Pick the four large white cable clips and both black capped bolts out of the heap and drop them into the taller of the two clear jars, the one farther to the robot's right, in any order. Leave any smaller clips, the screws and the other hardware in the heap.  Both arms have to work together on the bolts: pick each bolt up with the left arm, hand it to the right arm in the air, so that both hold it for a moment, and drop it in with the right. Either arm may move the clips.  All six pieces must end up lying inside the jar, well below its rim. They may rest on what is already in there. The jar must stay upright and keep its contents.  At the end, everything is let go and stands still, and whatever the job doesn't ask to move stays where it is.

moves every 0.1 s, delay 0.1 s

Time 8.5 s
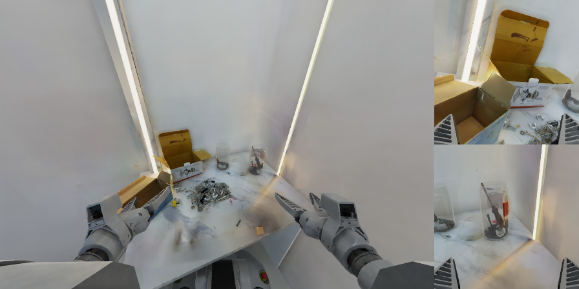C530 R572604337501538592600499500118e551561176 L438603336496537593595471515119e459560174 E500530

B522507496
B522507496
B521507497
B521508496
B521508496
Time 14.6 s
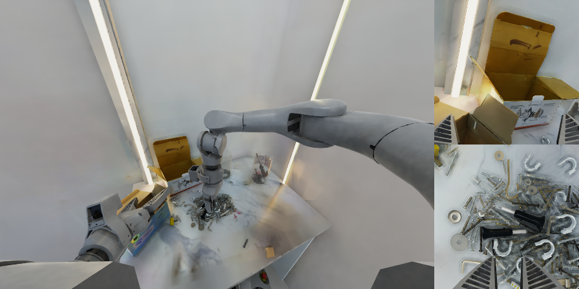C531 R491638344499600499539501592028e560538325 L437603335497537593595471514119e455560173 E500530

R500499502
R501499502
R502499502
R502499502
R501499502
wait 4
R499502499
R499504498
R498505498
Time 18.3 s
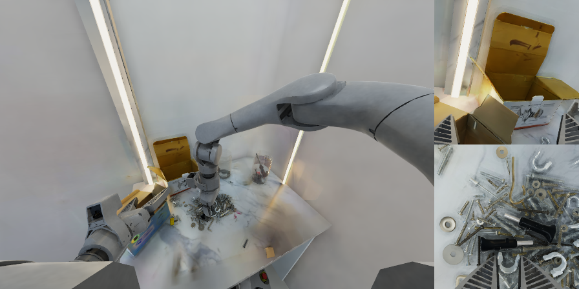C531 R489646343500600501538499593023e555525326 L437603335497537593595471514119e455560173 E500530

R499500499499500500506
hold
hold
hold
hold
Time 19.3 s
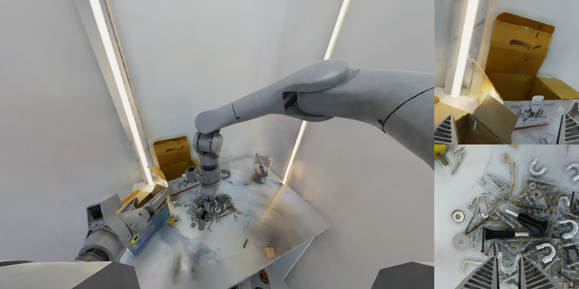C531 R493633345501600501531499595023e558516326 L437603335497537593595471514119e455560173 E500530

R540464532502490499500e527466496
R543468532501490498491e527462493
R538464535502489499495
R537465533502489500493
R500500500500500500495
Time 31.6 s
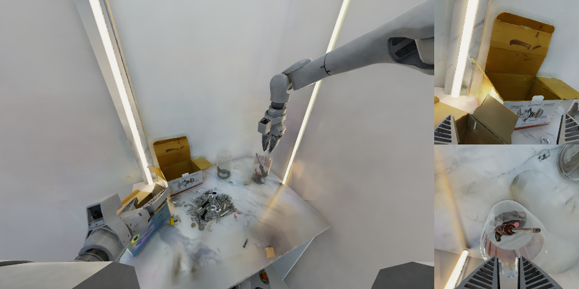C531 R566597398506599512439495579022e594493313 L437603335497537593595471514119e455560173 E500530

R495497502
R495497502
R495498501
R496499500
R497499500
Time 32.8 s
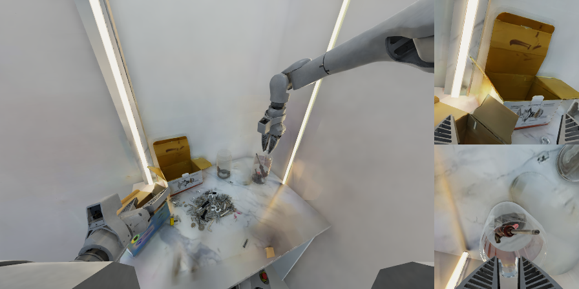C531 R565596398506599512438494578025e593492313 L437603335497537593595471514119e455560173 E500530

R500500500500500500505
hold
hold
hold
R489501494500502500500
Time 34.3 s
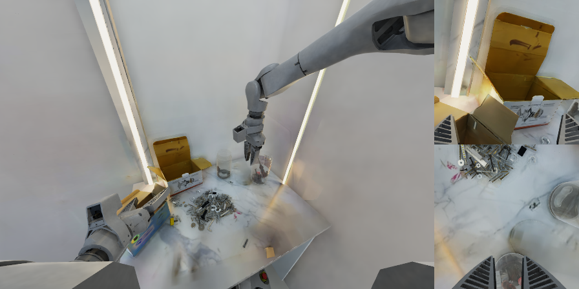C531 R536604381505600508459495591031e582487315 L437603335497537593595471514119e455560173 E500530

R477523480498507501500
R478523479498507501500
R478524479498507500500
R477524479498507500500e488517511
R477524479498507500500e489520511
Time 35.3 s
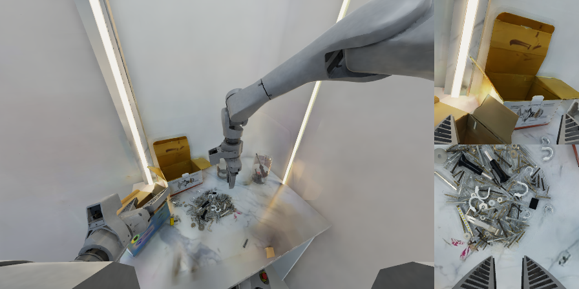C531 R511624362502600503484497599031e569499323 L437603335497537593595471514119e455560173 E500530

R478524479498507500500
R480523481499506501500e488527508
R488516487499504500500e494521505
R492515487498504500500
R489513489499504500500
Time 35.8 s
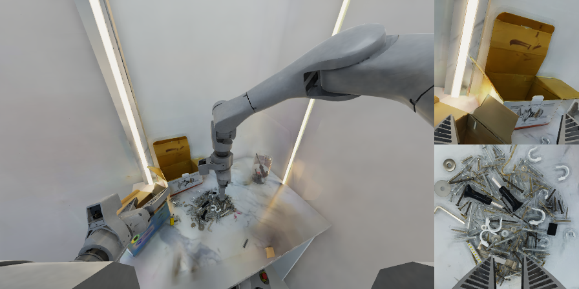C531 R502632355501600502493498600031e563508325 L437603335497537593595471514119e455560173 E500530

R489512490499503500500
R492510492499503500500
R494508493
R495507494499502500500
R496506495
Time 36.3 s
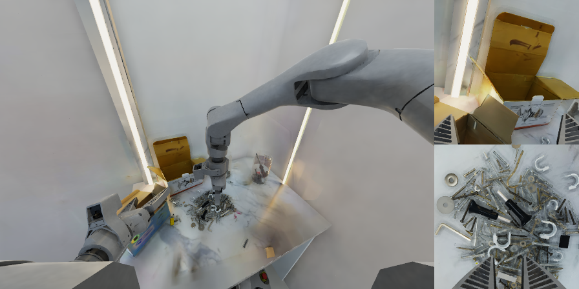C531 R497636351500600501498499600031e560512326 L437603335497537593595471514119e455560173 E500530

R497506496
R496505495499501500500
R496505495
R497505496500502500500
R498504497
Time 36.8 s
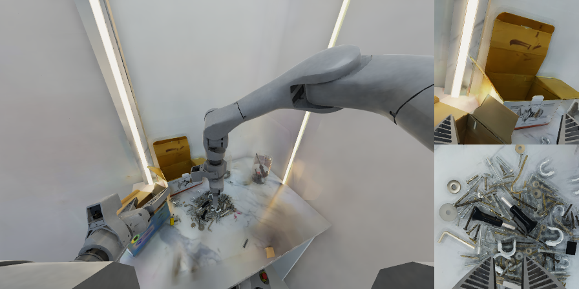C531 R495638350500600500500500600031e559514326 L437603335497537593595471514119e455560173 E500530

R500503498
R500502499
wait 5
R499502500
R498504500
R497505500
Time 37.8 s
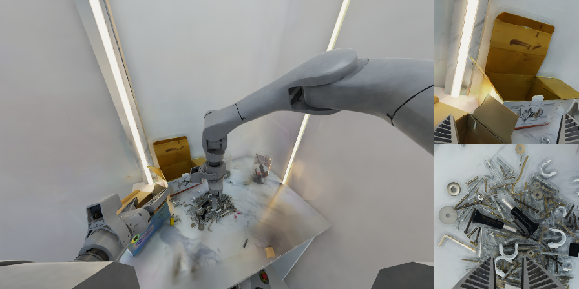C531 R495639349500600500501500600031e558516326 L437603335497537593595471514119e455560173 E500530

R496505500
R496505501
R496505501
R497505501
R497505501
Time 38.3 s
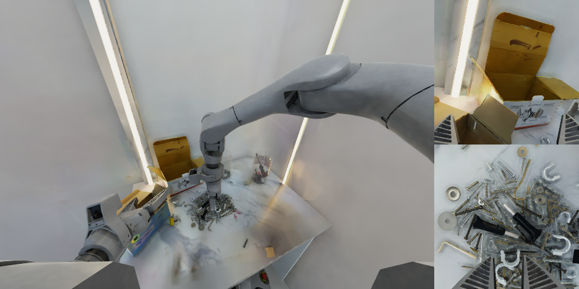C531 R493641349500600500501500600031e556517326 L437603335497537593595471514119e455560173 E500530

R497505502
R498506502e495499500
R499506502e496499500
R499504503
R500505503
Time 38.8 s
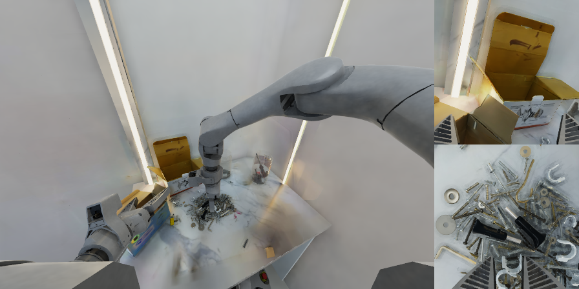C531 R492643348500600500501500600031e555519326 L437603335497537593595471514119e455560173 E500530

R500506502
R500507501
R500507502
R501505502
R500504503
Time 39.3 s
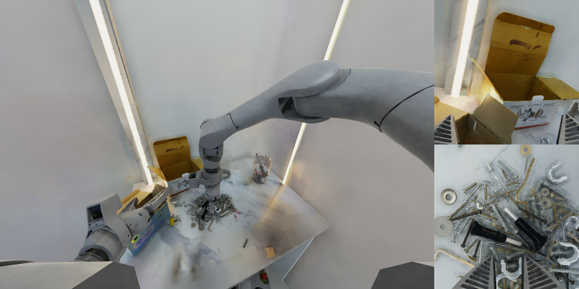C531 R492646348500600500501500600031e554520326 L437603335497537593595471514119e455560173 E500530

R500503503
R501503503500499500495
R501502504500499500495
R500501503501500500491
R500501503501500500491
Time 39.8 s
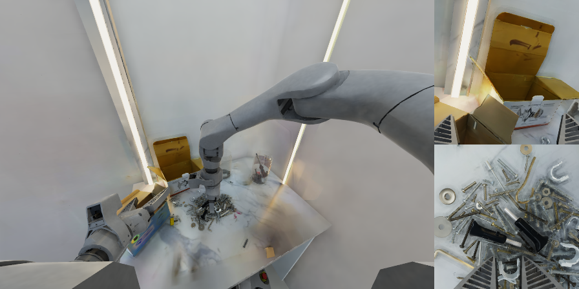C531 R492646349500600500501500600023e554520326 L437603335497537593595471514119e455560173 E500530

R501501500500500500491
R501501499500500500491
R500500501500500500495
R500500500500500500495
R500500500500500500495
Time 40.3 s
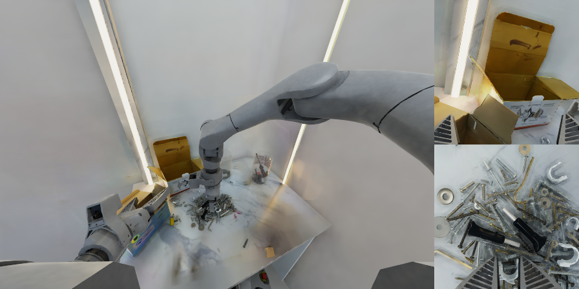C531 R492647349500600499501501600022e554520326 L437603335497537593595471514119e455560173 E500530

R500500501500500500506
hold
hold
R500487501
R501473501501498500500
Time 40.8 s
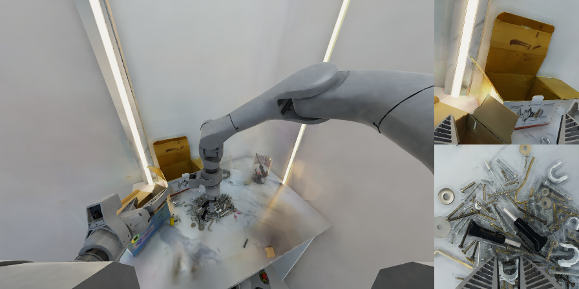C531 R492646348500600499500501600022e555518326 L437603335497537593595471514119e455560173 E500530

R510459509501496499500
R519453515501495499500
R529456527503493499500
R535463531503492499500
R537466532503492499500e531476493
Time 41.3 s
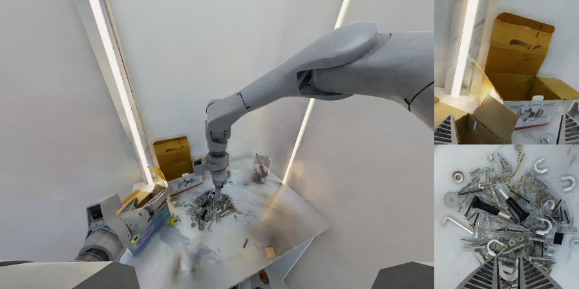C531 R503627355502600501490499599022e563504324 L437603335497537593595471514119e455560173 E500530

R536465531503492499500e531479492
R537467529502493499500
R537467530502492499500
R536466531503492500500
R535465531503492500500
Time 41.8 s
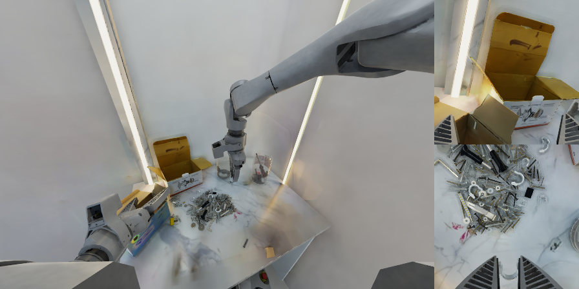C531 R522612369504600505475496597022e576494320 L437603335497537593595471514119e455560173 E500530

R536465530502492499500
R536465531502492499500
R532471528503493500500e522496491
R528476524503494500500e519499492
R526480520501494500500
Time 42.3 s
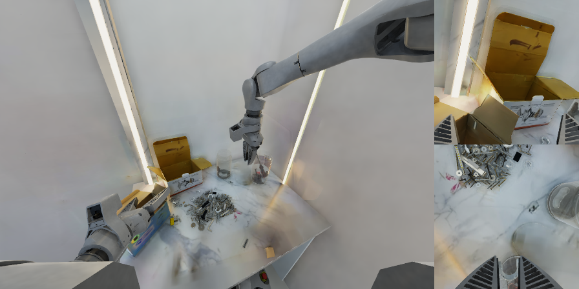C531 R538599382505600509462494592022e587490315 L437603335497537593595471514119e455560173 E500530

R529486521501494499500
R531493522502495499500
R529496519502495499500
R519498512501497500500
R516501509500497500500
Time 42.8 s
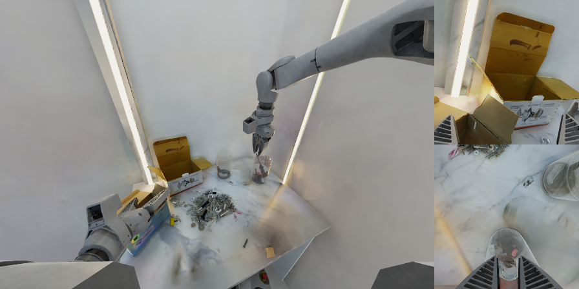C531 R551594391505599511454492589022e592491313 L437603335497537593595471514119e455560173 E500530

R517503509e502500500
R517504509500498499500e501499499
R509500508501497500500
R507499507
R509500506
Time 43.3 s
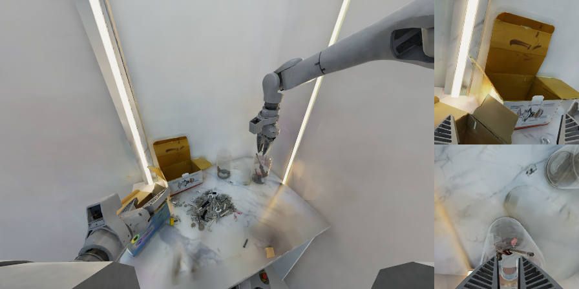C531 R557596394505599512450492587022e593492312 L437603335497537593595471514119e455560173 E500530

R508501505501499499500
R508502504
R506501504
R507501504500499500500e497496500
R507501504e496495500
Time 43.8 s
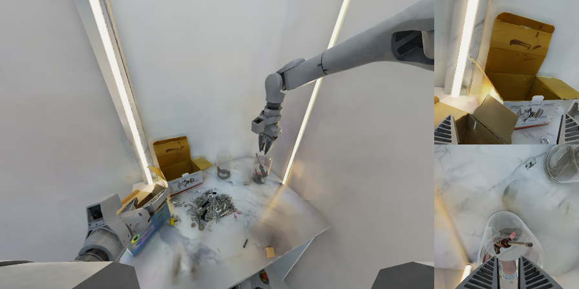C531 R561597396506599512450493586022e594492312 L437603335497537593595471514119e455560173 E500530

R500497504
R499497503
R499498501
R499498501
hold
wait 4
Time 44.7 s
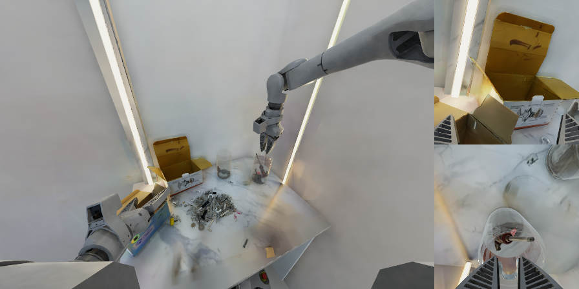C531 R561596397506599513449492586022e593491312 L437603335497537593595471514119e455560173 E500530

hold
R500500500500499500514
R500500500500499500508
hold
hold
hold
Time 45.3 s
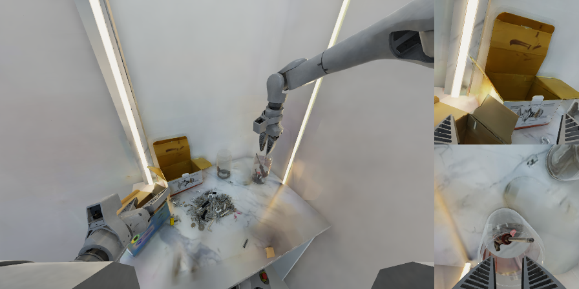C531 R561596397505599512448492585031e593491312 L437603335497537593595471514119e455560173 E500530

hold
R489501493500498500500
R477502485499495500500
R470504481498494500500
R467505480498493500500
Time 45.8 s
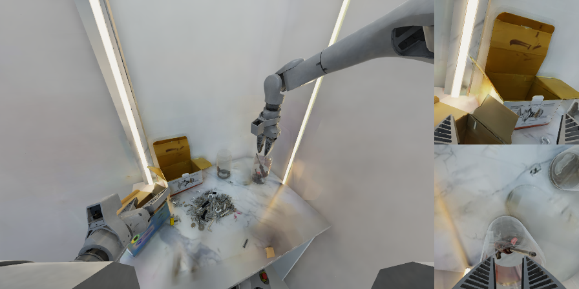C531 R555597392505599512444493582031e592489312 L437603335497537593595471514119e455560173 E500530

R467506479498493500500
R478504486499496500500
R480509487499496501500
R476515483498495501500
R472519478498494500500
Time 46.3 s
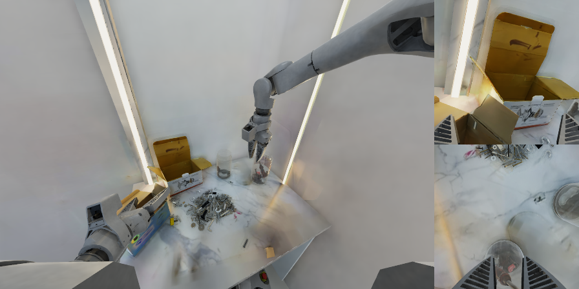C531 R543601384503599510436494577031e589487312 L437603335497537593595471514119e455560173 E500530

R482515484498496500500
R482516484498496500500
R477520482498495501500
R474524478497493501500
R483517484498496500500
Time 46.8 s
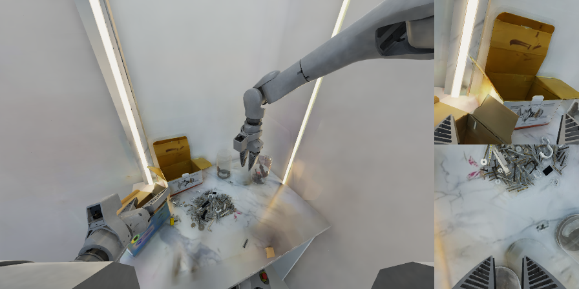C531 R532609376502600508430496571031e585488315 L437603335497537593595471514119e455560173 E500530

R483517484498496500500
R479520482498494500500
R475524478498493500500
R484517485499495500500
R484517485499495499500e494512507
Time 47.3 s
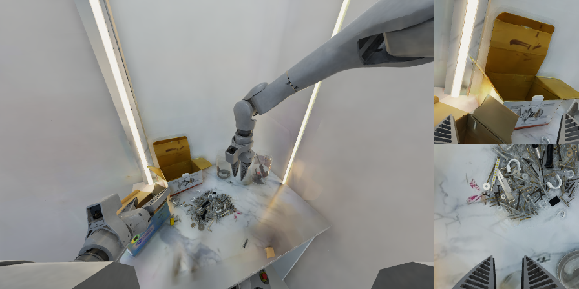C531 R523617369501600506424497565031e581491317 L437603335497537593595471514119e455560173 E500530

R480520483498494499500e491515509
R477525477497494500500
R485517485498496500500
R484517485499495500500
R479520483499494500500
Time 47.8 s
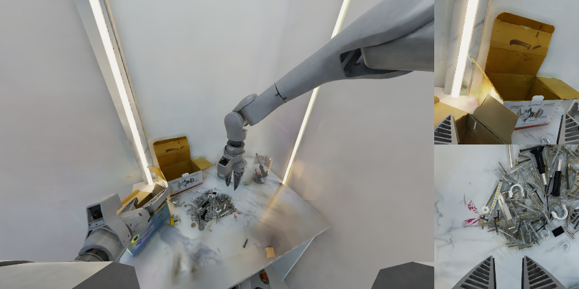C531 R515625362500600504419498558031e576496320 L437603335497537593595471514119e455560173 E500530

R477522479498494500500
R484517485498495500500
R487514488499496500500
R486513489499496500500
R487512489499496500500e492513505
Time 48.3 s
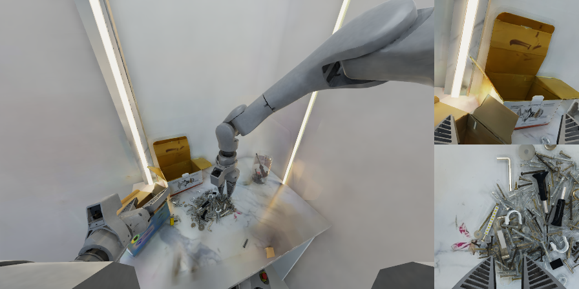C531 R506633355500600502414499552031e571500323 L437603335497537593595471514119e455560173 E500530

R489511491499497500500e494513504
R493509492
R494508493499498499500
R494506495
R495505495
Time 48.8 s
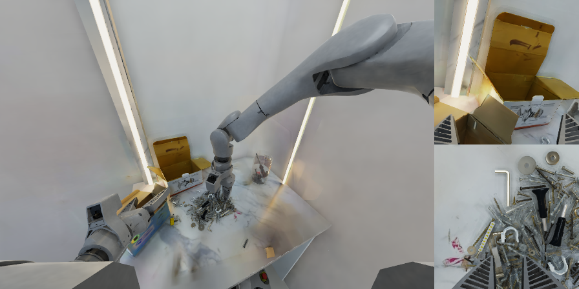C531 R503636352500600501413500549031e568503324 L437603335497537593595471514119e455560173 E500530

R496505495
R495505496500498500500
R494505495
R495504496
R497502497
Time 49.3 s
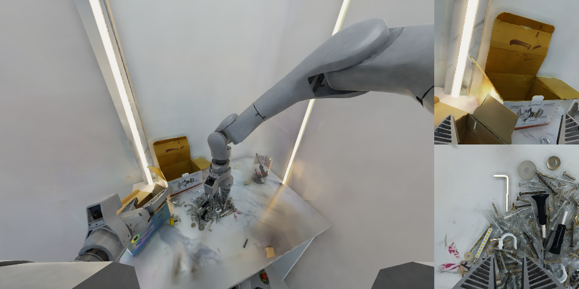C531 R501638350500600501412500547031e567505324 L437603335497537593595471514119e455560173 E500530

R498501498
R498501499
R499501499
R499501499
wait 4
R499502499
R499504497499499500500
R498505496
R498505496500498500500
R499505497
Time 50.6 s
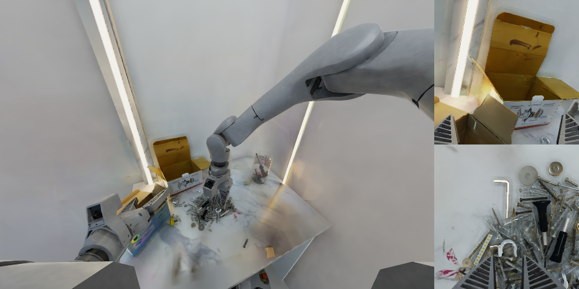C531 R500639349500600500411500546031e566506325 L437603335497537593595471514119e455560173 E500530

R500505496500498500500
R500505497
R501505496499498500500
R501506496
R501504497
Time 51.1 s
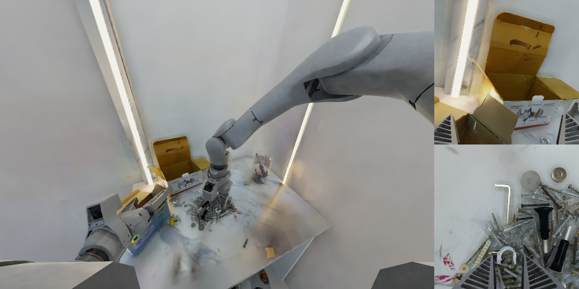C531 R499641347499600500410499543031e566507325 L437603335497537593595471514119e455560173 E500530

R501504499
R501506500
R502507501
R502507501
R502506501
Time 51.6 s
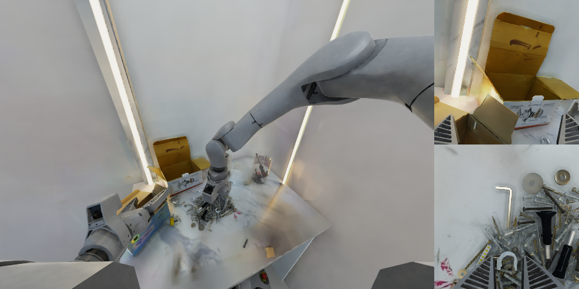C531 R499644347499600500410500543031e565508325 L437603335497537593595471514119e455560173 E500530

R502506501
R502507501
R502505501
R502504501
R502503502
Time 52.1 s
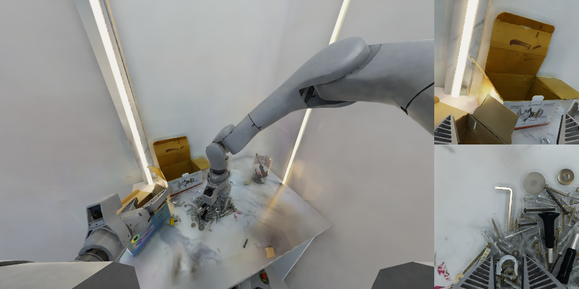C531 R499646346499600500410500543031e565510326 L437603335497537593595471514119e455560173 E500530

R502503502500500499495
R502502502500500499495
R503501501500500500491
R503500500500500500491
R503500500500500500491
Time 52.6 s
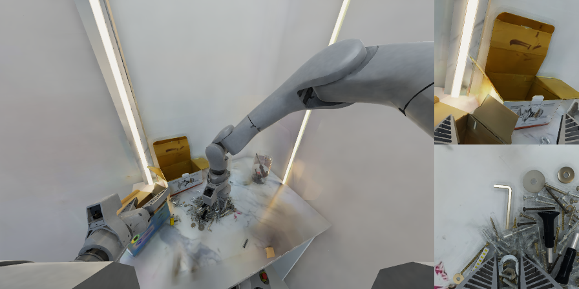C531 R499646347499600500410499543022e564510326 L437603335497537593595471514119e455560173 E500530

R502500501500500499491
R502500501500500499495
R502500501500501500495
R501500501500501500495
R501500501500500500506
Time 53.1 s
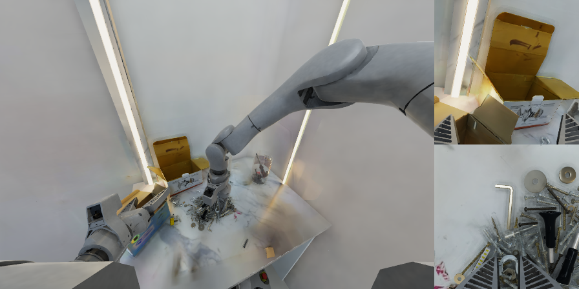C531 R499646347500600500410500543022e564510326 L437603335497537593595471514119e455560173 E500530

hold
hold
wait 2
R501486500500501500500
R501472501
R508457510501504500500
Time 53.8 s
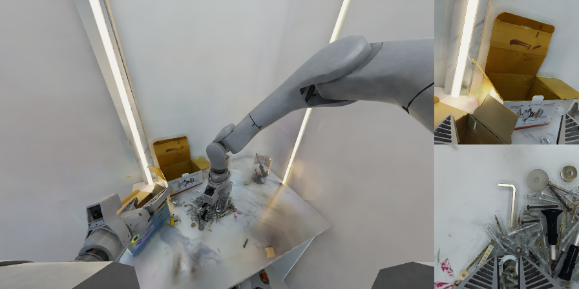C531 R500642347500600500410500543022e567506325 L437603335497537593595471514119e455560173 E500530

R517451518502506500500
R527454526503507500500
R532460531503508501500e534484489
R536463532503509500500e534490489
R535464534503509500500
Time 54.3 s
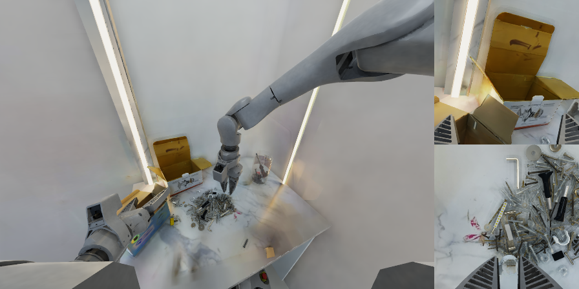C531 R515622358502600503416500554022e578496320 L437603335497537593595471514119e455560173 E500530

R535464535503508501500
R537464536503508500500
R537463535503508500500
R536464535504508500500
R537465535504508500500
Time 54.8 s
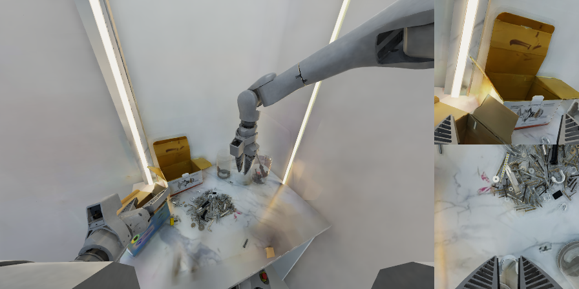C531 R533605374503600507425498566022e589492315 L437603335497537593595471514119e455560173 E500530

R538465535503508500500
R535477532503507500500
R532489527503506500500
R529495522502505500500
R520498515501504500500
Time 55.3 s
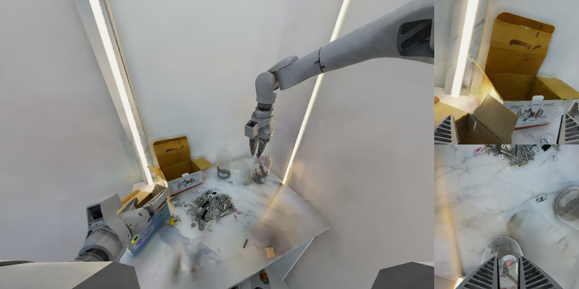C531 R549594388504599511433495574022e594491312 L437603335497537593595471514119e455560173 E500530

R517502512e498500501
R517504511500502499500e497499502
R511501512501502500500
R507502509
R507504506500502501500
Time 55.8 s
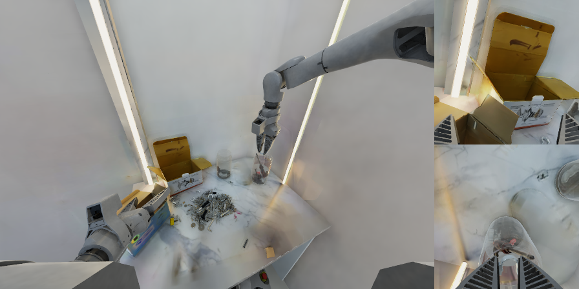C531 R557595394506599512436495576022e594492312 L437603335497537593595471514119e455560173 E500530

R507504505
R506503504e497497501
R505503503500501500500e496496501
R500499505
R501499505
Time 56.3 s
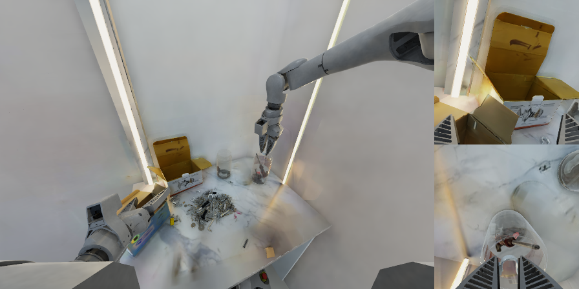C531 R561596396506599512437495578022e593492312 L437603335497537593595471514119e455560173 E500530

R502501504
R502503502500501500500
R501503500e497497500
R500502500e497496500
R496499502
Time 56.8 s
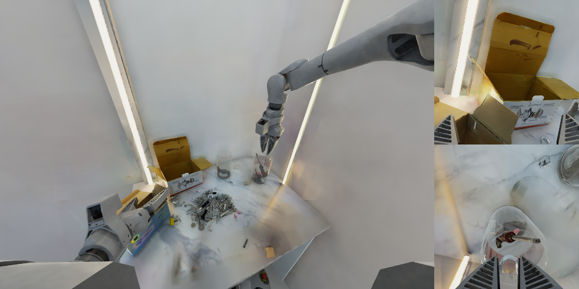C531 R562597396507599512438495578022e593492313 L437603335497537593595471514119e455560173 E500530

R496499502
R497500501
R497500500
R498500500
hold
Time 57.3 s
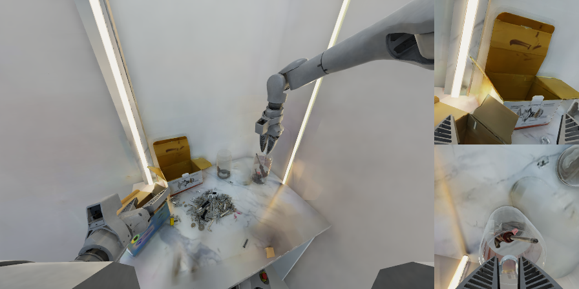C531 R562596397506599512438494578022e593491313 L437603335497537593595471514119e455560173 E500530

hold
hold
R499500500500500500514
R499500500500500500509
R500500500500500500505
hold
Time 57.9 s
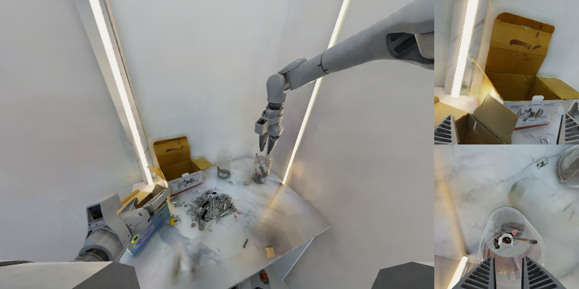C531 R562596397506599512438494578031e592491313 L437603335497537593595471514119e455560173 E500530

hold
hold
R487501497499497500500
R473502493499493500500
R464505489498491500500
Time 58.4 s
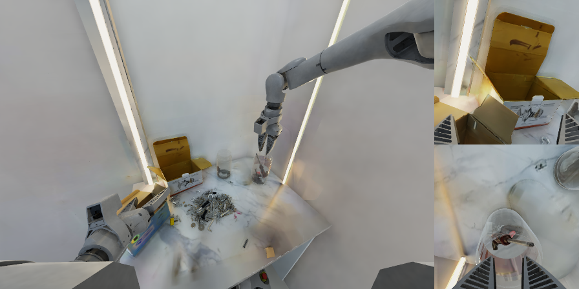C531 R557596396505599512435494576031e591491313 L437603335497537593595471514119e455560173 E500530

R465507488498491500500
R465508488498491500500
R477507491498494500500
R478512490498494500500
R474518488498492500500
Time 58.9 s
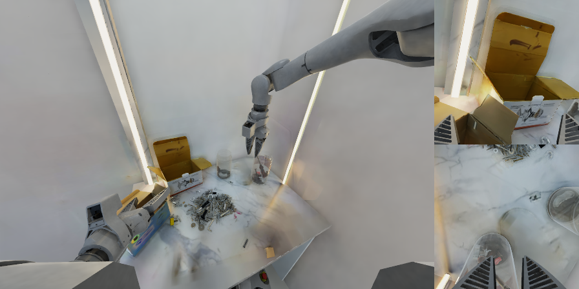C531 R542598392504599511426495567031e585491316 L437603335497537593595471514119e455560173 E500530

R469522486498491500500
R482516491498494499500
R483517491498493499500
R479521490498492499500
R473525487498491499500
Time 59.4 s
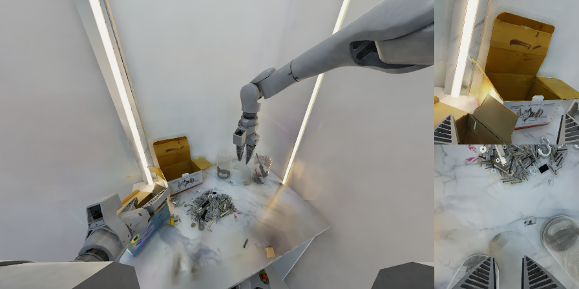C531 R530607386502600508418497558031e580494319 L437603335497537593595471514119e455560173 E500530

R483518491499494499500
R483517491499493500500
R478520490499492500500
R473525486498491499500
R483518491498494499500
